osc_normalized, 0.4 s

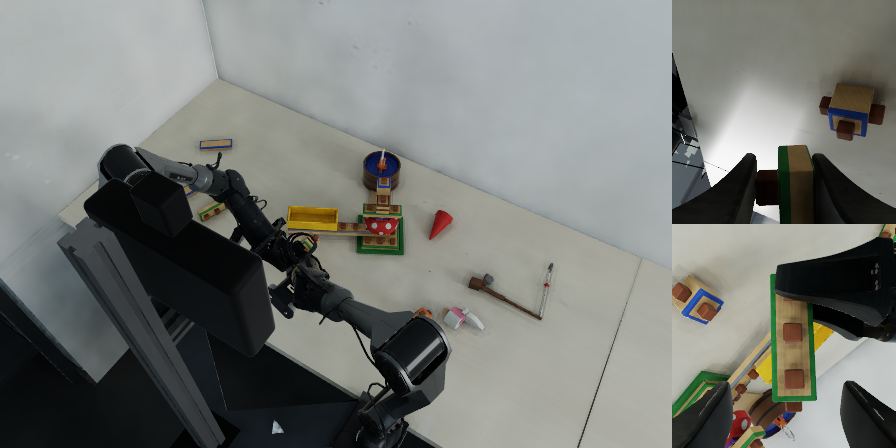R 176 8 180, 56 49 -67, 7 78 62, 57. L 188 73 108, -10 -72 -69, 92 20 -34, 27. Camera -346 -411 1176, 51 33 -79, 53 -85 -1

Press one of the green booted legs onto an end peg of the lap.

[0.007, 0.006, -0.005, 0.000, 0.000, 0.000, -0.17, 0.000, 0.000, 0.000, 0.000, 0.000, 0.000, 1.00]
